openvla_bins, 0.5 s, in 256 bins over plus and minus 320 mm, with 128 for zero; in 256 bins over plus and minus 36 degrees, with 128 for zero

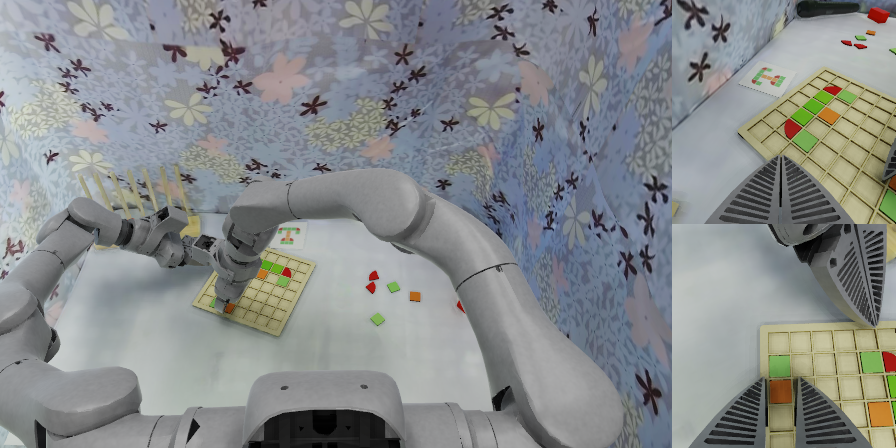R -253 179 1125, -30 52 80, 39 -69 61, 32. L -289 84 1212, 65 27 71, 37 70 -61, 0. Camera 998, 2 -66 -75

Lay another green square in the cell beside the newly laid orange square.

132 124 120 128 128 128 71 128 128 128 128 128 128 0
